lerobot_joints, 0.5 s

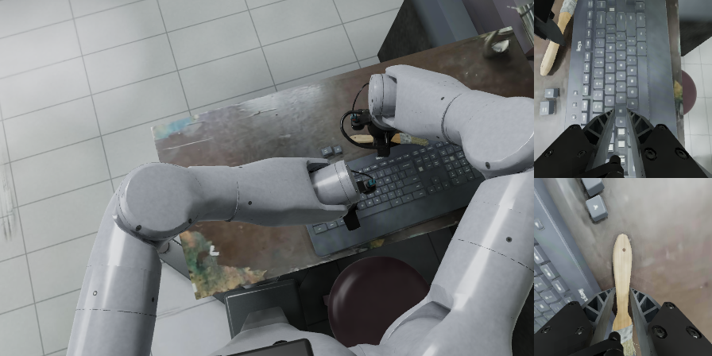R joints 7 -51 -64 -73 52 21 37, 414 -366 16, -3 -12 -99, 97 -24 0, 19. L joints 10 -105 31 -75 -100 40 12, 274 -244 42, 4 -33 -94, -99 -13 0, 16. Camera 142 -29 990, 23 -5 -97, -21 -98 0
{"right_j1.pos": 7.5, "right_j2.pos": -50.7, "right_j3.pos": -64.4, "right_j4.pos": -72.7, "right_j5.pos": 51.9, "right_j6.pos": 21.2, "right_j7.pos": 36.7, "right_grip.pos": 24, "left_j1.pos": 9.8, "left_j2.pos": -105.3, "left_j3.pos": 30.6, "left_j4.pos": -74.9, "left_j5.pos": -100.4, "left_j6.pos": 39.9, "left_j7.pos": 11.6, "left_grip.pos": 21}

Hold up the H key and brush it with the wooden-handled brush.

{"right_j1.pos": 7.6, "right_j2.pos": -50.7, "right_j3.pos": -64.4, "right_j4.pos": -72.9, "right_j5.pos": 51.9, "right_j6.pos": 21.3, "right_j7.pos": 36.5, "right_grip.pos": 51, "left_j1.pos": 10.5, "left_j2.pos": -105.7, "left_j3.pos": 31.1, "left_j4.pos": -73.9, "left_j5.pos": -99.9, "left_j6.pos": 39.5, "left_j7.pos": 11.3, "left_grip.pos": 0}
